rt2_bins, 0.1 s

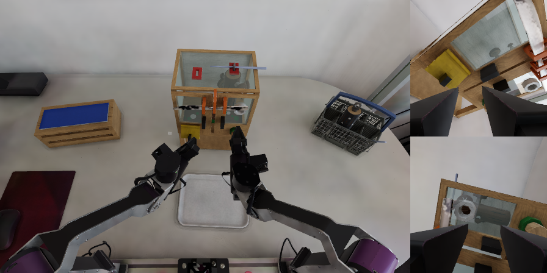R 377 -115 262, 100 -5 -2, -3 -22 -97, 44. L 368 38 221, 89 -36 -29, 1 -62 79, 35. Camera 5 1 848, 52 -1 -85, -1 -100 1

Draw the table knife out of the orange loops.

0 127 128 138 139 128 127 120 127 128 129 115 127 130 150
